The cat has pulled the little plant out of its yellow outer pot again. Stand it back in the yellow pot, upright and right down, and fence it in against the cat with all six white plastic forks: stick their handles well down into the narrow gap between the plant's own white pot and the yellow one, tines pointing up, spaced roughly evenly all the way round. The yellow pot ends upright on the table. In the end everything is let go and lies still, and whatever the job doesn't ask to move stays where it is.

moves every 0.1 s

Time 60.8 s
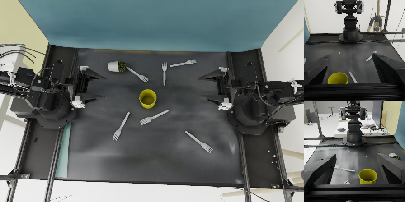C569 R541656325400498504504500600065 L457659327600502496496498400065

R499506495504498497479 L503505506502498505500
R499512491508496493479 L506509511504496509500
R500528481518491484489 L508525524507493521500
R501540473526487478500 L508534533509490529500
R502543467532482476500 L508537543510489536500
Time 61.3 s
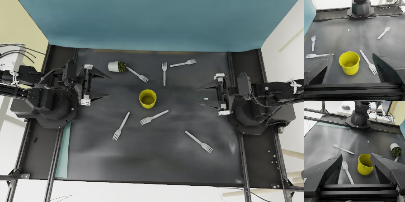C569 R542668319402520495491478597045 L459672335595532506503509400065

R503540466533479477500 L508536546509490538500
R506537466534476478500 L506533547506492539500
R508536467534474478500 L504530548504493539500
R511534468531473479500 L501529548500493539500
R512532469531472480500 L500527548498495538500
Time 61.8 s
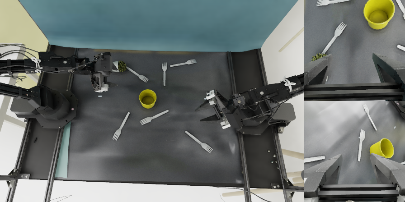C569 R545687306422560483444444562045 L460690355556581519503521402065

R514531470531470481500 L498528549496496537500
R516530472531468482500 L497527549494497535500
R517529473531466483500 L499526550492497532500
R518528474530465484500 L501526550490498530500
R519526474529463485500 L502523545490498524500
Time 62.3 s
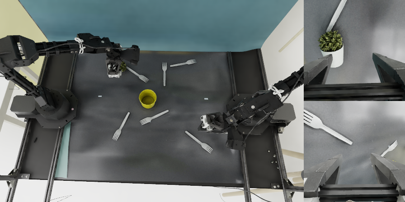C569 R553703295453587487413452495045 L459707376504600509496509400065

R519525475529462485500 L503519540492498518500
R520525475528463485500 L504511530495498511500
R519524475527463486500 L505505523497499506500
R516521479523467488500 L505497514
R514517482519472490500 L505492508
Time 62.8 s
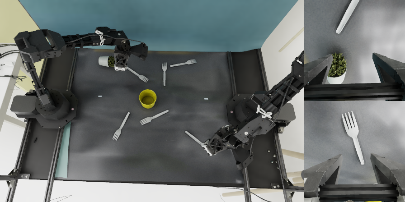C569 R562715285478597506425487435045 L459715386486599500496500400065

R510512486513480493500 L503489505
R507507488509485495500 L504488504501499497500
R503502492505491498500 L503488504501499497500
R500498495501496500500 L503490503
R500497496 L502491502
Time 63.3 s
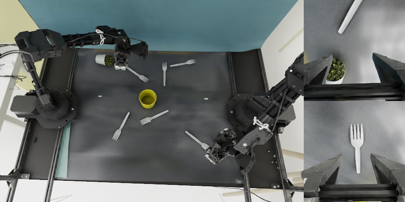C569 R564719283482597514436499423045 L460714387487599501496500400065

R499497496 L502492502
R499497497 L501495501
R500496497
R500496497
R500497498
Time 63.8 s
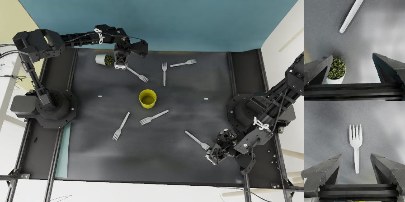C569 R564719282482597513437499423045 L460712387488599501497501400065

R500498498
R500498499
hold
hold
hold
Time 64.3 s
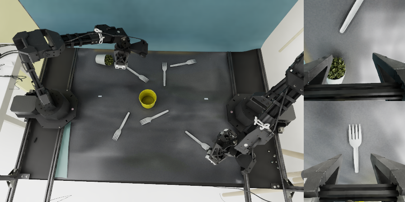C569 R564718282482597513437498423045 L460712387488599501497501400065

hold
L489497506501502503500
L480495512501505506500
L468497518501508510500
L461501522501509512500
L461513521501508512500
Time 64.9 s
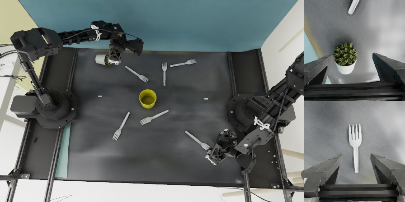C569 R564718282482597513437499423045 L450711394479598505486502401065

L462525517501507511500
L473536511500504507500
L481544505499502505500
L487539500498501504500
L491532497498500503500
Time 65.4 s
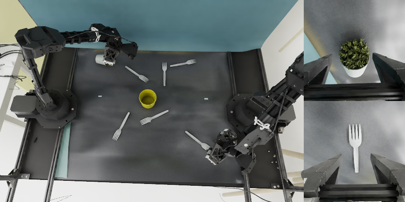C569 R564718282482597513437499423045 L443721400474596509481504402065

L492524495497500503500
L493518495498500503500
L493513495498499503500
L494512494498499503500
L493511495498499503500
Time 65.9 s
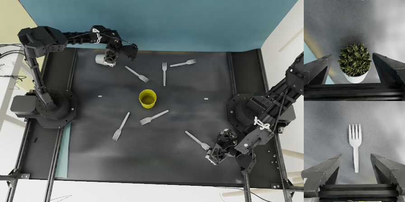C569 R564718282482597513437499423045 L443724400474596509481504402065

L493510495498499503500
L494510494498499503500
L493510494498499503500
L495508495498500503500
L497505498
L499502498
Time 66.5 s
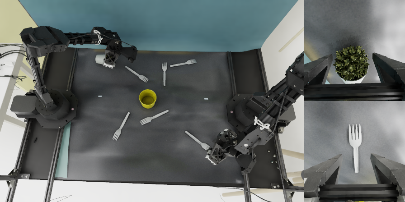C569 R564718282482597513437499423045 L441727399472596507481502402065

hold
hold
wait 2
L500501499500500500460
L500500500500500500460
L500500500500500500460
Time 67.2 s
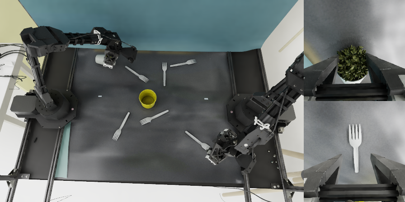C569 R564718282482597513437499423045 L441727399471596507481501402040

L501499500500500500461
L501500500500500500461
L501500500500500500461
L501492501
L501485501
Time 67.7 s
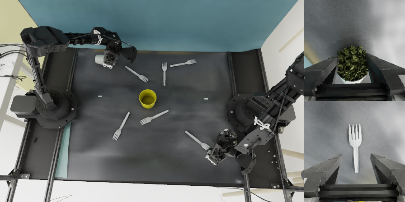C569 R564718282482597513437498423045 L440727398470595506482500402040

L510472493494503497490
L520460485488506494490
L541457480483511488490
L557461476479514483490
L566465473477518478490
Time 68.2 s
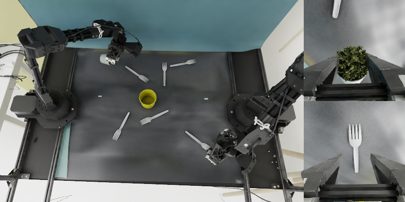C569 R564718282482597513437498423045 L453714390481597485467480408040

L567470471475520477490
L565471471476522475490
L564469472476523473490
L563468471478524471490
L562466471478524469490
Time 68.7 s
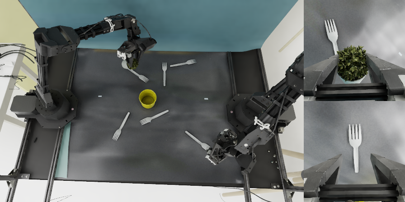C569 R564718282482597513437498423045 L479704378504588452430468436040

L560468471480524467490
L559467472482523466490
L551471477485519469490
L543474479488516472490
L532478485492511478490
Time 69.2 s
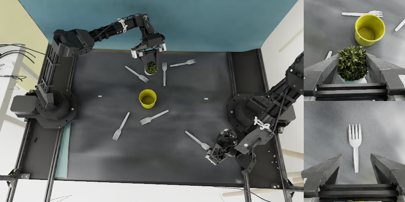C569 R564718282482597513437498423045 L500695368519568429406491466040

L524481489494508483490
L514485494497505489490
L508488496499502493490
L505489497500501495490
L504489497500501496490
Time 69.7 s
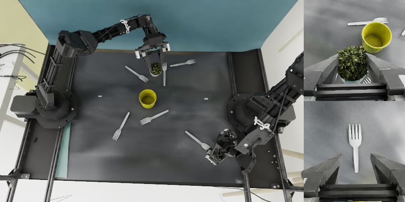C569 R564718282482597513437498423045 L504694366522564426405498470040

L504490497499501496490
L504489497500501496490
L503490498500501497490
L502493499
L501494499
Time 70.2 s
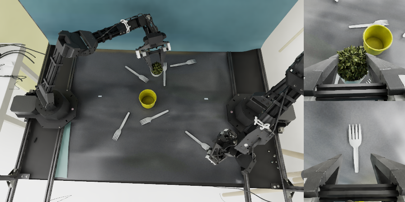C569 R564718282482597513437498423045 L505692366523562425404500471040

L500496500
L500496501
L500496500
L500497501
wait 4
R499504502505500505500 L494497489497503500490
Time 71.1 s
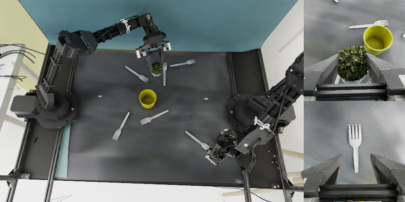C569 R564718282480597514436498423045 L505691365523562425404501472040

R497508504509500510500 L489496479495506501490
R498516504512499513500 L483495466491510501490
R499522507515498514500 L482495457489512501490
R500525507512498512500 L480496451488514501490
R500524506510497509500 L478497450487515502490
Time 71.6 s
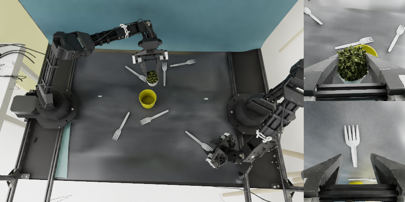C569 R562724282463589527436497423045 L498688350511552415401499487040

R501522506506498504500 L480509455488514502490
R502521506504499501500 L483519462489512502490
R502517506 L489529477493507503490
R503515506 L493536489496503504490
R504511506 L496542497497500504490
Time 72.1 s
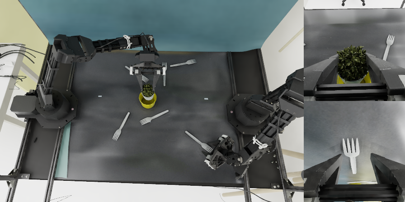C569 R561730282460587529437497423045 L494693338499544410400500501040

R504509506 L496545501498500504490
R504506507 L496545501498500505490
R503505506 L495544500498500505490
R503505507 L495540500498500505490
R504504506 L495536500498500504490
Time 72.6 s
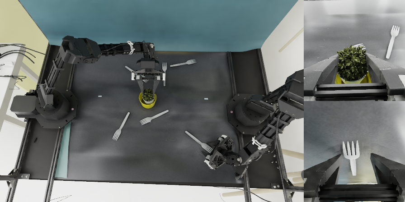C569 R561731282460587529437497422045 L494705338499543410400500501040

R504504507 L496528501499500503490
R504504507 L497523502
R503503505 L497518501499500503490
R501502502 L496516501499499503490
L496513501499500503490
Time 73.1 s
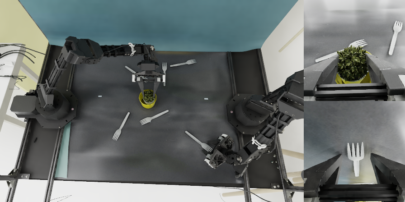C569 R562732283460586531437499422045 L495709338500544410400501501040

L495513501499500504490
L495512501498500504490
L495512500498500504490
L496510501499500503490
L497506501
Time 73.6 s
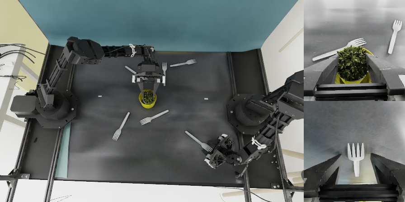C569 R562732283460586531437499422045 L494711338498543410400499501040

L497504501
L498503500
hold
hold
hold
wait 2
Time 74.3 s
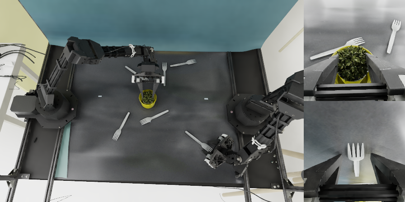C569 R562732283460586531437499422045 L494712338498543410400498501040

R501500501500499500460 L500500500500500500514
R501500501500500500460 L500499500500500500513
R500500500500500500469 L500500501500500500511
R500499500500500500476
R500500500500500500476
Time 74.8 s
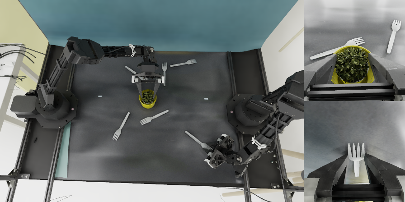C569 R562732283460586531437499422024 L494712338498543410400498501051

R500500500500500500476
R500498499 L500496505
R500497500 L500493510
R500491500 L502489519502499501500
R500486500 L502487527504497504500
R492471506499511505490 L501490530511495509500
